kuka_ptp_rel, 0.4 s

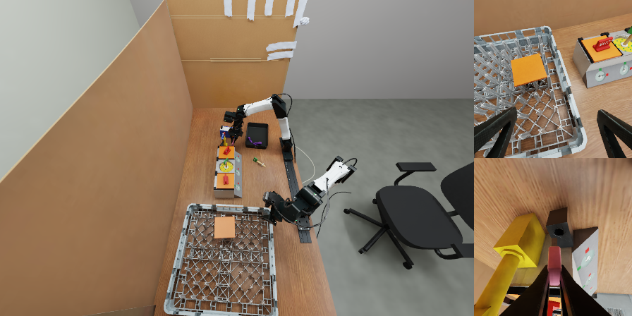R joints -7 110 86 -55 -20 100, 406 -251 113, 21 31 -93, -94 31 -12, 11. L joints 37 56 57 -54 40 42, 254 308 264, 75 -24 -61, -30 -95 0, 89. Camera 379 622 1060, 0 -61 -79, -100 0 0

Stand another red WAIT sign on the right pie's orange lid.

R: PTP_REL {A1 -0.03, A2 0.53, A3 0.03, A4 0.04, A5 0.52, A6 0.23}
R: GRIP(0.0)
L: GRIP(89.8)
